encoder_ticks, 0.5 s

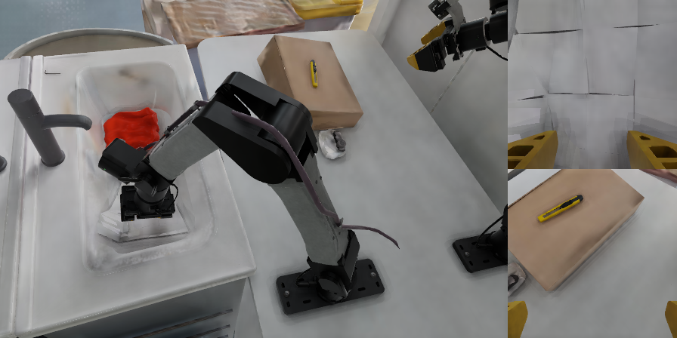R joints -3 92 77 -38 -32 -33, 417 -125 214, 55 51 -66, 67 -74 -2, 94. L joints 53 123 67 -17 1 52, 257 532 -56, 19 23 -95, 4 -97 -23, 47. Camera -169 448 670, 56 -21 -80, -23 -97 9
2019,3092,2929,1621,1688,1675,94,2647,3442,2810,1856,2063,2635,47

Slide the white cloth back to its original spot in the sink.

2019,3092,2929,1621,1688,1675,94,2676,3458,2826,1844,2025,2588,48
